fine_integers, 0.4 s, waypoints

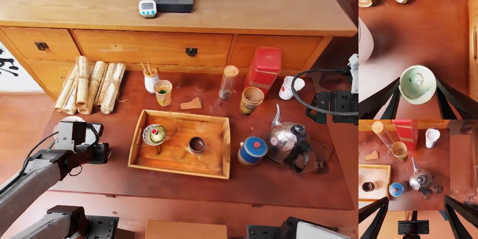R 268 -349 312, 47 0 -88, -1 -100 -1, 98. L 248 308 47, 48 -1 -87, -1 -100 0, 60. Camera -17 -1 709, 53 4 -85, 5 -100 -1
26843,-34938,31193,-30448,116,-7557,9820,24833,30838,4725,30389,-185,7861,5991

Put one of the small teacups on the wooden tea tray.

26846,-34938,31200,-30447,114,-7561,9820,26114,30165,10786,30059,-402,8677,5692
